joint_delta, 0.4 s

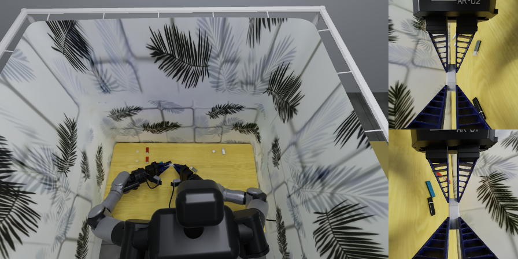R joints -38 -30 70 -95 41 28 -71, 429 90 119, 66 69 -30, 49 -8 87, 17. L joints -27 53 -41 -72 -28 -44 88, 434 132 120, 37 -88 -30, -49 9 -87, 17. Camera -82 0 1422, 51 -4 -86, -7 -100 0

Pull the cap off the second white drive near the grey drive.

R500499501497498503498483 L500508511534510460510483
